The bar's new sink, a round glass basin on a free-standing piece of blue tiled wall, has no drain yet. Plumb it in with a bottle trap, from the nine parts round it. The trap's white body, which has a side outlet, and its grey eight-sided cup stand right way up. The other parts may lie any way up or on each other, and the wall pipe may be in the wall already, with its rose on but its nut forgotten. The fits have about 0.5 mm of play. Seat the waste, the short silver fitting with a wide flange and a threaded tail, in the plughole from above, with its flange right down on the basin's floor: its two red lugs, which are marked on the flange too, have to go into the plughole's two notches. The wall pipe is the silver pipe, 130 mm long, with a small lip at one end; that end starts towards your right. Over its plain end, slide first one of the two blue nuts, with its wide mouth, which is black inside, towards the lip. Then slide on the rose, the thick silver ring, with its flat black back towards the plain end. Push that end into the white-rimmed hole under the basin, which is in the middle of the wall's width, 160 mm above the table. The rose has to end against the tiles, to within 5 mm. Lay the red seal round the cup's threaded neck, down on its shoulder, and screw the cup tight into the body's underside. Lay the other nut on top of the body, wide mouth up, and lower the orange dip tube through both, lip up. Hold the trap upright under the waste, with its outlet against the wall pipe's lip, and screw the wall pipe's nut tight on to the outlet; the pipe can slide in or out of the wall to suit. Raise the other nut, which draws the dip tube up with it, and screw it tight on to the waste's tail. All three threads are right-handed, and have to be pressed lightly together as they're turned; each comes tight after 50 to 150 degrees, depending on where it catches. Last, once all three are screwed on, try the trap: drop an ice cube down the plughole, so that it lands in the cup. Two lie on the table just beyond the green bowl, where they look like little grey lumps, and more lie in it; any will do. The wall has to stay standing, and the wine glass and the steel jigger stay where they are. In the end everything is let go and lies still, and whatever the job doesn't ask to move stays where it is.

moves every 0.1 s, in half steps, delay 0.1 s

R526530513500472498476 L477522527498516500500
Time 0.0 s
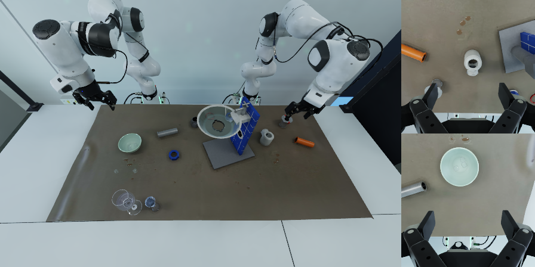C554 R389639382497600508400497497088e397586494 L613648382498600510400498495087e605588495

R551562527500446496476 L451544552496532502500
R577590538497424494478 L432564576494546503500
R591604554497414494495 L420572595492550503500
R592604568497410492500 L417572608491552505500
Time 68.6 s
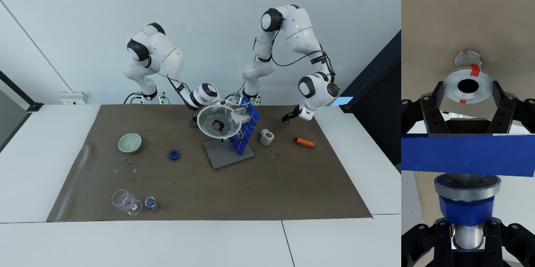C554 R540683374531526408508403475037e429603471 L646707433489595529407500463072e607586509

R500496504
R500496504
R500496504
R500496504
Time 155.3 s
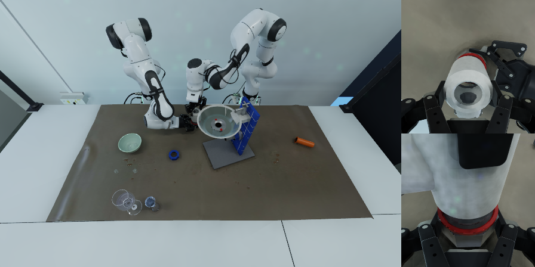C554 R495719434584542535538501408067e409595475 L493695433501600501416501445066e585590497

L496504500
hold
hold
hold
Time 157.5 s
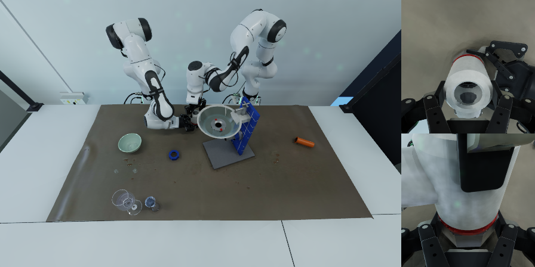C554 R495719434584542535538501408067e409595475 L492698433499600501415500448067e585590496

L502506504502542498490
L502506504502544498490
L502506504502546498490
L503506506502546498490
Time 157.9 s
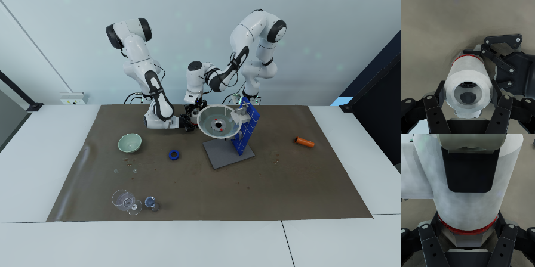C554 R495719434584542535538501408067e409595475 L492698433499600501406500465067e585590496

L503506506502546498490
L503506506502546498490
L503506506502546498490
L503506506502548498490
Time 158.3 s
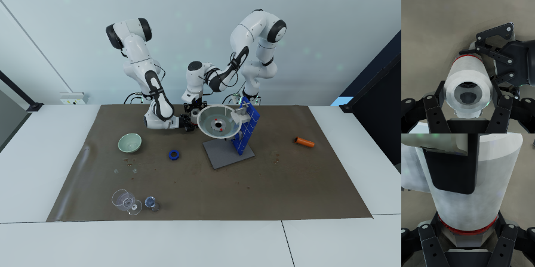C554 R495719434584542535538501408067e409595475 L492698433499600501401500488067e585590496

L503506506502548498490
L503506506502546498490
L502500504502546498490
L505498506500546498490
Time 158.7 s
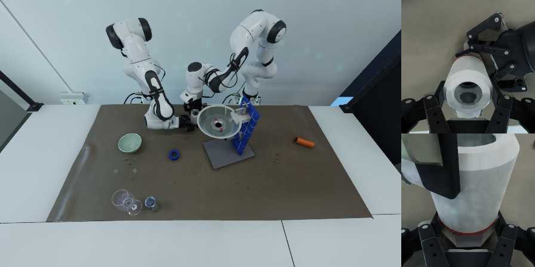C554 R495719434584542535538501408067e409595475 L492699433500600501401500511067e585590495

L505498506500546498490
L505498506500546498490
L505498506502546498490
L504498504502546498490
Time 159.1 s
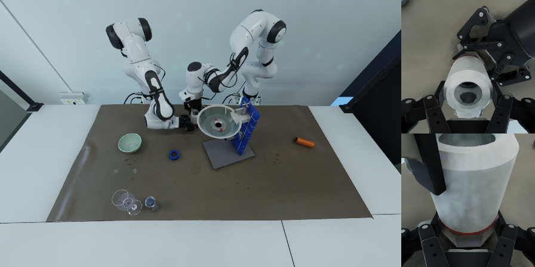C554 R495719434584542535538501408067e409595475 L492699433500600501406500533067e585590495

L504498504502546498490
L504498504502546498490
L504498504502546498490
L504500504500548498490
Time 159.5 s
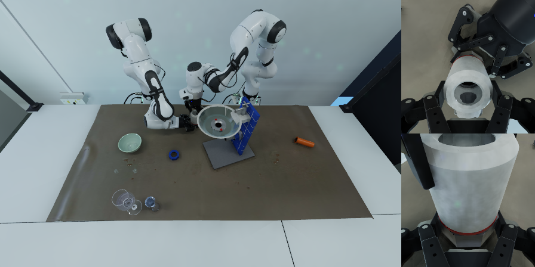C554 R495719434584542535538501408067e409595475 L492699433500600501416500554067e585590495

L506500503500548498490
L506500503502546498490
L506500503502546498490
L506500503502546498490
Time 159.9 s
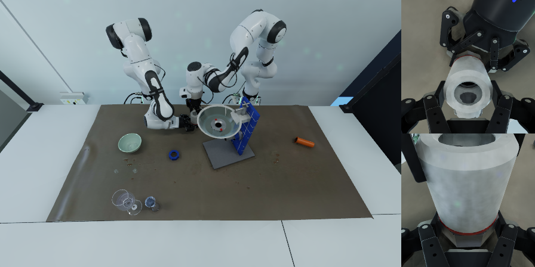C554 R495719434584542535538501408067e409595475 L492699433501600500430500572067e585590495

L507500505500546498490
L506500503500546498490
L506500503500546498490
L506500503500546498490
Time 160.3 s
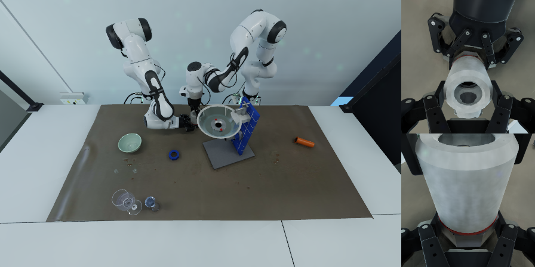C554 R495719434584542535538501408067e409595475 L492699433501600500448500586067e585590495

L506500503500548498490
L506500503500550498490
L506500503500550498490
L500500500500500500490
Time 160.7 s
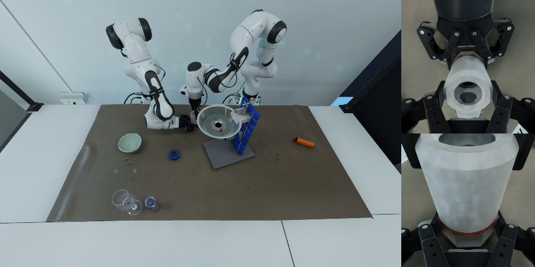C554 R495719434584542535538501408067e409595475 L492699432501600500467500594067e585590495

L500500500500500500490
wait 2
L500500500500502500490
L500500500500506500490
L500500500500510500490
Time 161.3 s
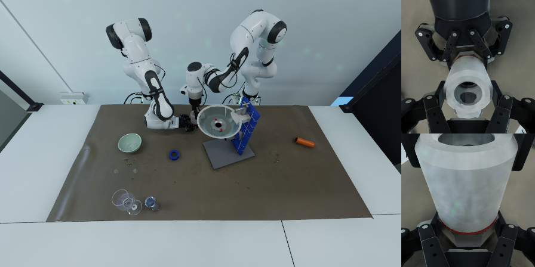C554 R495719434584542535538502407067e409595475 L492699432501600500470500595067e585590495

L500500500500514500490
L500500500500518500490
L500500500500500500490
hold
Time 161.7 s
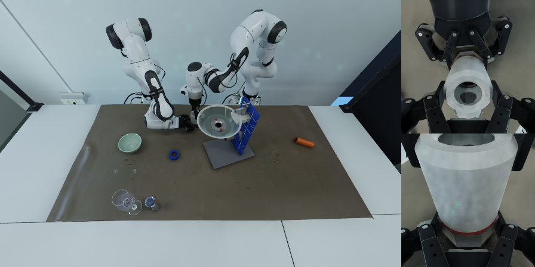C554 R495719434584542535538502407067e409595475 L492699432501600500470500595067e585590494

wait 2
R500500500498498500520 L500500500500500500521
R500500500498498500520 L500500500500500500521
R500500500498498500520 L500500500500500500521
R500498500498498500514 L500500500500500500517
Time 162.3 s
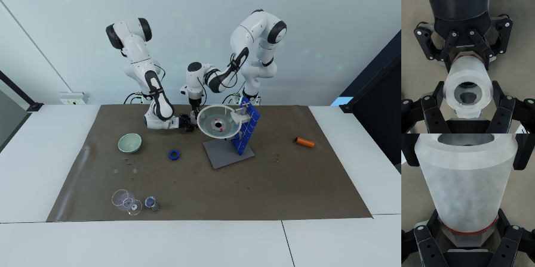C554 R495719434584542535538502407080e409595475 L492700433501600501470499595077e585591494

L500494496498500500505
L500490496
L500488498
L500488498
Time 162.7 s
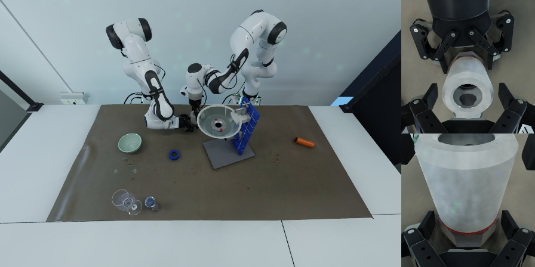C554 R495719434584542535538502407087e409595475 L492701433500600501471499596087e585591493

L502488498
L502490498
L504492498
L506494499
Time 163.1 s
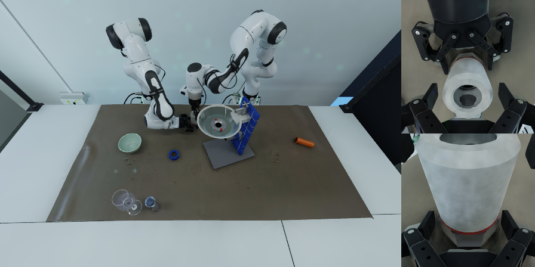C554 R495719434584542536538502408087e409595475 L492700432500600501471499596087e585591493

L506494501
L506496501
R500486500501502494500 L506474501
R500474500505504487500 L506452503
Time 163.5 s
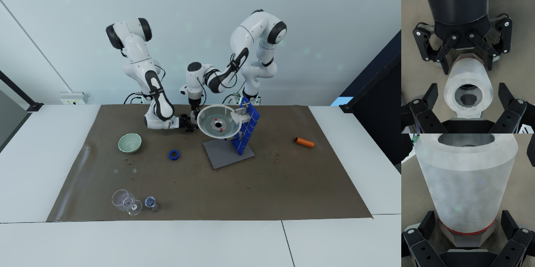C554 R495719433584542535539501408087e409595475 L491699432500600500470500596087e586590494

R502460500506506481500 L509430505
R502450498510510477500 L507418507
R499444494509512475500 L514416515
R499442492509514473500 L520420518506504503500
